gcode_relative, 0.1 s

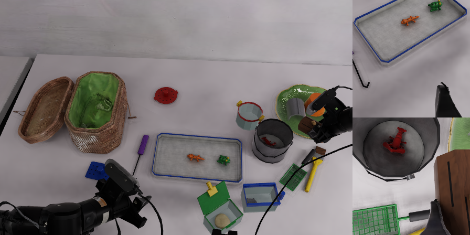R 393 -318 160, 41 22 -89, 68 -72 13, 46. L 137 162 207, 59 -50 -64, -64 -77 0, 35. Camera -217 56 957, 62 4 -78, 6 -100 0

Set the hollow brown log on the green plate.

T1 G91 G1 X7.3 Y-3.5 Z-0.2 A0.4 B-0.5 C-2.0 S0.0
T2 G91 G1 X0.0 Y0.0 Z0.0 A0.0 B0.0 C0.0 S33.5
